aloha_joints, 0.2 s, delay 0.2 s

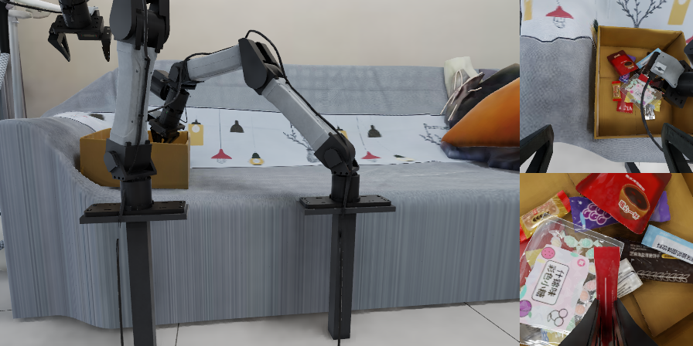R joints 52 137 127 -52 -1 -11, 355 225 96, 26 38 -89, 88 -46 7, 13. L joints 49 77 105 -88 28 38, 231 373 348, 64 2 -77, 5 -100 2, 90. Camera -790 80 226, 97 -14 -18, -14 -99 0
[0.849, 1.338, 1.826, -1.536, 0.490, 0.666, 0.92, 0.903, 2.396, 2.218, -0.916, -0.025, -0.198, 0.13]

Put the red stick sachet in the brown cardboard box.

[0.849, 1.338, 1.826, -1.536, 0.490, 0.666, 0.92, 0.907, 2.413, 2.228, -0.866, -0.072, -0.222, 0.08]
